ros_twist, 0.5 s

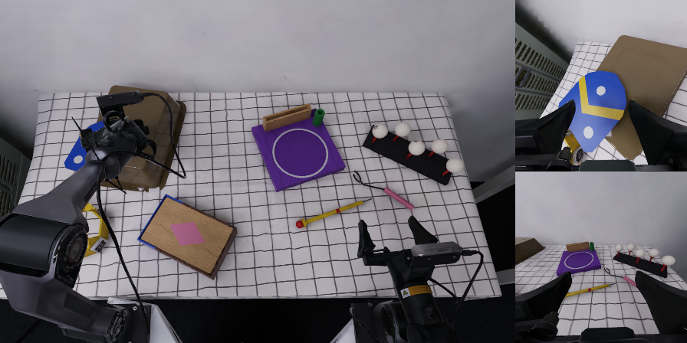R 180 -283 173, 97 8 -25, 8 -100 -3, 100. L 416 342 149, 47 49 -74, 42 -85 -31, 84. Camera 0 3 850, 41 -2 -91, -1 -100 1

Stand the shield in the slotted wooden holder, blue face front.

right_twist: {linear: {x: 0.000, y: 0.000, z: 0.000}, angular: {x: 0.00, y: 0.00, z: 0.00}}
right_gripper: {position: 0.100}
left_twist: {linear: {x: -0.099, y: -0.018, z: -0.020}, angular: {x: 0.47, y: 0.32, z: -0.37}}
left_gripper: {position: 0.066}
